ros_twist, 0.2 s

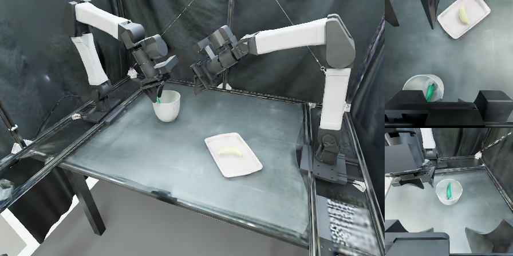R 59 11 190, 9 77 -64, 99 -12 0, 73. L -6 179 151, 7 -40 -91, -100 0 -7, 38. Camera -709 -248 599, 75 29 -60, 36 -93 0

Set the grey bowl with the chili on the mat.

right_twist: {linear: {x: -0.005, y: -0.016, z: 0.003}, angular: {x: 0.00, y: 0.00, z: 0.00}}
right_gripper: {position: 0.074}
left_twist: {linear: {x: 0.033, y: 0.001, z: -0.008}, angular: {x: 0.01, y: -0.01, z: 0.03}}
left_gripper: {position: 0.040}
